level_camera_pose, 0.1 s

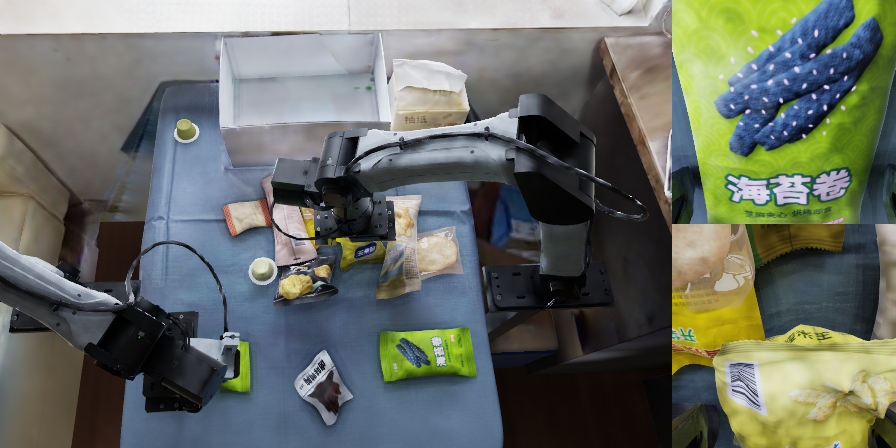R 36 807 312, 12 99 1, 99 -12 2, 79. L -240 844 106, -1 100 0, 6 0 -100, 94. Camera 860, 0 92 38, 100 0 0
R509702328512599501599488502079 L440711277499600500506500400094

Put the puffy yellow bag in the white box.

R510705327513599500599487500077 L440711277499600500506500400095
